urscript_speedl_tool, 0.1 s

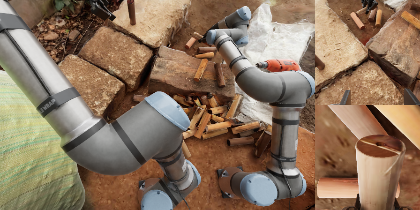R 369 903 761, -46 87 17, -50 -10 -86, 36. L -138 467 496, 50 84 23, 42 0 -91, 67. Camera 924, 7 95 30, 100 -7 0

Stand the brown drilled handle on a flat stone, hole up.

speedl(in_tool([-0.205, -0.007, -0.147, 0.40, 0.18, -1.01]), a=5) # right
rq_move(255) # right
speedl(in_tool([0.000, 0.000, 0.000, 0.00, 0.00, 0.00]), a=5) # left
rq_move(59) # left
